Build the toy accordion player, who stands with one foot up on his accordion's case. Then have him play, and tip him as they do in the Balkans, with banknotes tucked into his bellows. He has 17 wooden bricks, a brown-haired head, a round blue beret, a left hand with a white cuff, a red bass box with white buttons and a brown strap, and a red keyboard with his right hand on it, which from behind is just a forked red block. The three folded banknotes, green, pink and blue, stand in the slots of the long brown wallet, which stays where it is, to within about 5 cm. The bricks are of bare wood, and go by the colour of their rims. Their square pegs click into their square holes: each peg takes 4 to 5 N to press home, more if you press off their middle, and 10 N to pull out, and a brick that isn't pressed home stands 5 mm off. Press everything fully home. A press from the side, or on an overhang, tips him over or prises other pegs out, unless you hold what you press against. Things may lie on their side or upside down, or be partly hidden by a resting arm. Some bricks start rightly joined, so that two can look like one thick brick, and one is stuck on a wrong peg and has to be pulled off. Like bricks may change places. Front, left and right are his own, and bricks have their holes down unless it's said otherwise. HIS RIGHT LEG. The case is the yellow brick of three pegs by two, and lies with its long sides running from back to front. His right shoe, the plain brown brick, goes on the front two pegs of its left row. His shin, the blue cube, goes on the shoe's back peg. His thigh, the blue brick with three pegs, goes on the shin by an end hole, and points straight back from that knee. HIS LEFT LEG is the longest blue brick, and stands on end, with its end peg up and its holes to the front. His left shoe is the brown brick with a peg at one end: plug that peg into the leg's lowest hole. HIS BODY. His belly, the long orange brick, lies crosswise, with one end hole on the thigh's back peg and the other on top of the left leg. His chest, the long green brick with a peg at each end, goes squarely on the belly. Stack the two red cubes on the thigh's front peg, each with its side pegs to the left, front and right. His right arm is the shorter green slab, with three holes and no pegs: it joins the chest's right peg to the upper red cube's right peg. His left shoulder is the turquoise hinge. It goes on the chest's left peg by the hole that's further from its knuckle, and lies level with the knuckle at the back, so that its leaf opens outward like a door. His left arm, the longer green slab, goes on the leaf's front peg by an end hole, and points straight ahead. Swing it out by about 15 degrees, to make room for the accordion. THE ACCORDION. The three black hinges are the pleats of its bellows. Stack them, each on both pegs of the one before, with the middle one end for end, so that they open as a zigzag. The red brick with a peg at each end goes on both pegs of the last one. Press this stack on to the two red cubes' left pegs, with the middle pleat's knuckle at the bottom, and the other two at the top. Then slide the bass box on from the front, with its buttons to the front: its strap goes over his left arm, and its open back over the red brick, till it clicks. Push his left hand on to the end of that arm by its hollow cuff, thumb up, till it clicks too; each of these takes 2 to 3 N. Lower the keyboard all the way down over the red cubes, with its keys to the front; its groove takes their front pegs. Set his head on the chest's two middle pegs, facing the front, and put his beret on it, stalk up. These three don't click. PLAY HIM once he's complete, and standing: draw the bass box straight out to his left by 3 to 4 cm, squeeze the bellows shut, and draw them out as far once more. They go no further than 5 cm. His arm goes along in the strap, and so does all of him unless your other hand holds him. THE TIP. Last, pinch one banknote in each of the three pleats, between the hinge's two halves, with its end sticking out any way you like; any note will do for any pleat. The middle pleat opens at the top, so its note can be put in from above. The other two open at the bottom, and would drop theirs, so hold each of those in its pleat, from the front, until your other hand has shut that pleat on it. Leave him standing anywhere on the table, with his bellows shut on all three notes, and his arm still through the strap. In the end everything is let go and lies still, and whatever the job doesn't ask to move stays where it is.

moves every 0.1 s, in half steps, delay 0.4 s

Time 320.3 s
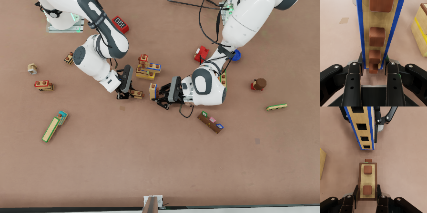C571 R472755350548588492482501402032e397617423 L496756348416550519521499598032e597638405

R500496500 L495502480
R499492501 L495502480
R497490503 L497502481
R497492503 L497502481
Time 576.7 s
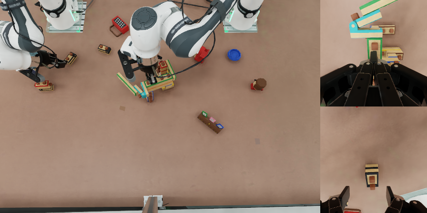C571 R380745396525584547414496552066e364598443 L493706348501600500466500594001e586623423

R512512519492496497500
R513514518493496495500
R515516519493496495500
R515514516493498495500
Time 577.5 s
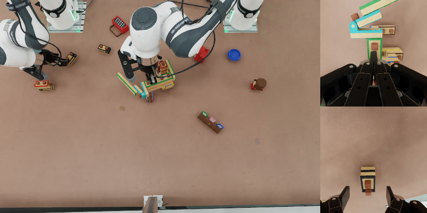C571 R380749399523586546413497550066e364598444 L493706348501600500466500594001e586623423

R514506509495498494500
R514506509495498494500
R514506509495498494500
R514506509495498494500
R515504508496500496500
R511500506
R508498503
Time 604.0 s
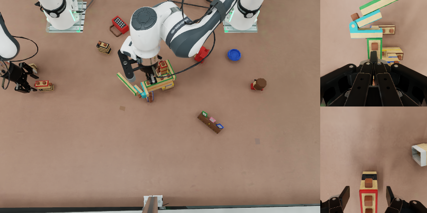C571 R352751362527596501495500600066e358601438 L493706348501600500466500594001e586623423

R503518497
R503516497
R504516496
R504518496
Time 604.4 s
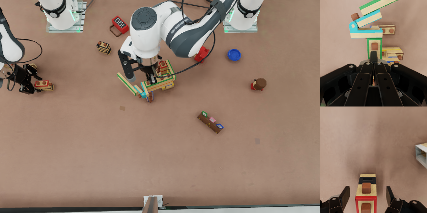C571 R353756362526596502495499600066e358602434 L493706348501600500466500594001e586623423

R504518496
R502514496
R502510496
R500506494
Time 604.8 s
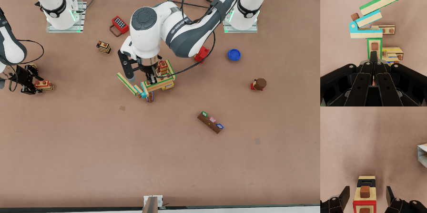C571 R353758363526596502495500600066e358603433 L493706348501600500466500594001e586623423

R500504494
R502502493
R500502494
R500502494
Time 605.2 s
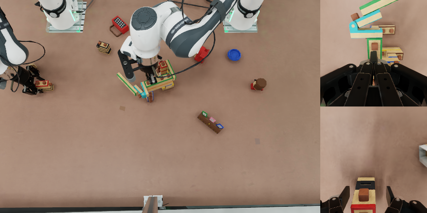C571 R354760363526596502495499600066e358604432 L493706348501600500466500594001e586623423

R500502494
R500502494
R500502494
R500502494
R500502494
R500502494
R500502494
R500502494
hold
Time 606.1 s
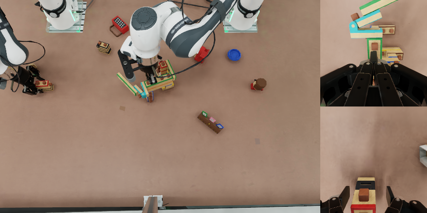C571 R354760363526596502495500600066e358604431 L493706348501600500466500594001e586623423

hold
hold
hold
hold
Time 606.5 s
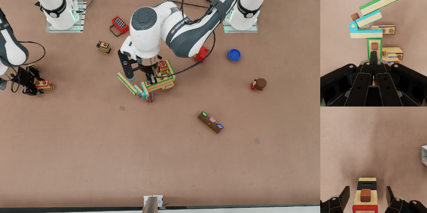C571 R354760362526596502494500600066e358604431 L493706348501600500466500594001e586623423

R499498501500500500460
R499498501500500500460
R499498501500498500460
R499498501500500500460
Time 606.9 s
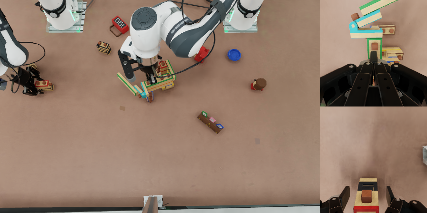C571 R354760362527596502494500600066e358604431 L493706348501600500466500594001e586623423

R499498501500500500468
R499498501500500500468
R499498501500500500468
hold
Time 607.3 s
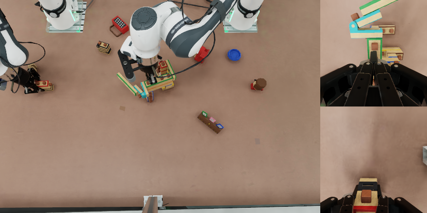C571 R354760362527596502494500600032e358604431 L493706348501600500466500594001e586623423

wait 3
R499478501
R500458500
R514430512500486500490
R527404524500474500490
R542402540501460501490
R547410552501452501490
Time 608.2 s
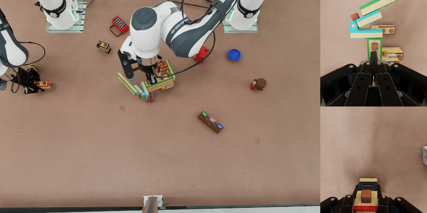C571 R354760361526596501494500600032e358603432 L493706348501600500466500594001e586623423

R552432563500448503490
R550450570501444504490
R550464573501444504490
R549470572503442506490
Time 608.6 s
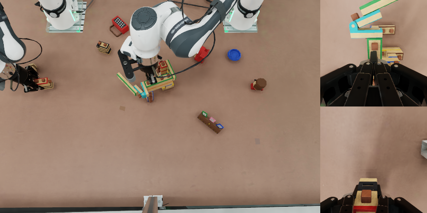C571 R359749362527596505478501598032e360600438 L493706348501600500466500594001e586623423

R546472569503442506490
R545472567503442506490
R543472566501444504490
R541474566500444506490
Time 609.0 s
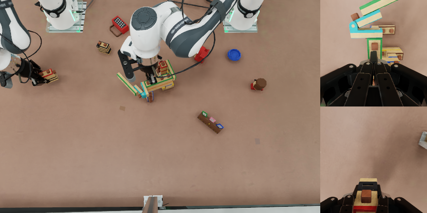C571 R368744368525596512453502588032e362598446 L493706348501600500466500594001e586623423

R538474566500444506490
R538474566500442506490
R536474564500442506490
R535474563498442507490
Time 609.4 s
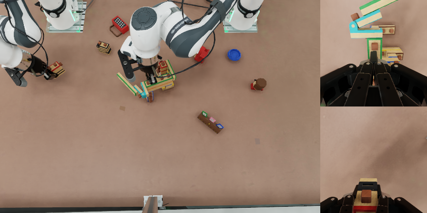C571 R377741374521596519430502571032e364597450 L493706348501600500466500594001e586623423

R535474563500444508490
R532474562500444508490
R532474562498442507490
R530474560498442507490
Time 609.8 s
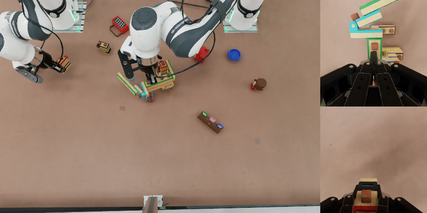C571 R386739381516596524412502548032e367596454 L493706348501600500466500594001e586623423

R528474558497442508490
R525474558497442508490
R527474557497442508490
R526474555497444508490
